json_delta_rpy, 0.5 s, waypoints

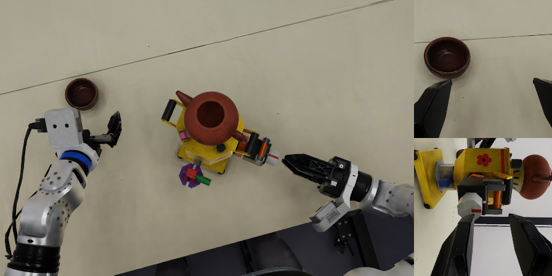R 222 -128 116, 56 83 -3, 1 3 100, 32. L 377 180 88, 78 -30 -55, -21 -95 22, 74. Camera 139 34 833, 21 -5 -98, -22 -97 0

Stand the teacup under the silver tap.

{"right": {"position": {"x": -8.4, "y": -10.1, "z": -19.4}, "rotation": {"roll": 1.5, "pitch": -1.5, "yaw": -0.6}, "grip": 0.41}, "left": {"position": {"x": 26.1, "y": 30.0, "z": -33.6}, "rotation": {"roll": 10.9, "pitch": -6.8, "yaw": 13.0}}}
